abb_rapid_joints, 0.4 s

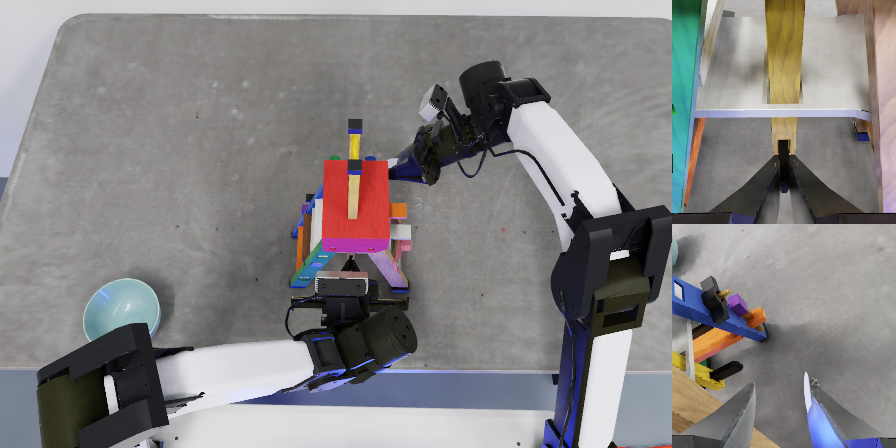R joints 14 126 111 -62 -53 -42, 424 -65 141, -9 80 -60, 85 -26 -47, 25. L joints -69 102 54 -3 -55 -47, 275 -2 96, 87 -2 -48, -1 -100 2, 5. Camera 13 15 839, 41 1 -91, 2 -100 0
T_ROB_R: MoveAbsJ [13.6,126.4,110.7,-62.0,-53.1,-42.1], vmax, fine, tool0;
T_ROB_R: g_MoveTo 24.8;
T_ROB_L: MoveAbsJ [-69.1,102.2,53.7,-3.2,-55.1,-47.4], vmax, fine, tool0;
T_ROB_L: g_MoveTo 4.6;

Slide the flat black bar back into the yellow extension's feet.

T_ROB_L: MoveAbsJ [-69.2,102.6,53.3,-3.1,-55.1,-47.4], vmax, fine, tool0;
T_ROB_L: g_MoveTo 0.0;
